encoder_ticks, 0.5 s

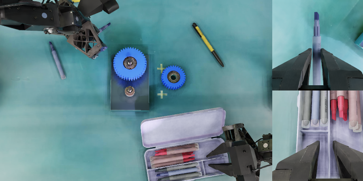R joints 49 4 63 62 -28 -29, -173 -204 16, -13 67 -73, 98 19 -1, 16. L joints 18 5 33 14 30 -30, 147 101 58, 23 -30 -92, -80 -61 0, 10. Camera -160 5 804, 21 -2 -98, 0 -100 2
2601,2090,2770,2751,1731,1722,16,2252,2108,2429,2211,2388,1705,10

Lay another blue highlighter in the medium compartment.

2597,2093,2772,2751,1734,1726,16,2248,2086,2412,2194,2424,1730,0
